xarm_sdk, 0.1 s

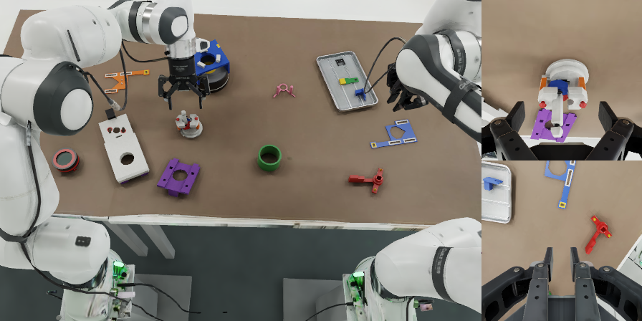R 385 -385 247, 1 -1 -100, -91 -41 0, 24. L 461 176 78, -50 -3 -87, 8 -100 -1, 88. Camera -181 9 1031, 44 0 -90, 3 -100 2
right.set_servo_cartesian([385.1, -384.9, 246.6, -179.8, -0.5, -65.8])
right.set_gripper_position(230)
left.set_servo_cartesian([460.6, 176.2, 77.7, -179.7, 29.9, 4.7])
left.set_gripper_position(847)

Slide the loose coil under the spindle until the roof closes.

right.set_servo_cartesian([385.1, -384.9, 246.6, -179.8, -0.4, -65.9])
right.set_gripper_position(233)
left.set_servo_cartesian([451.6, 174.5, 64.1, -180.2, 30.1, 4.4])
left.set_gripper_position(842)
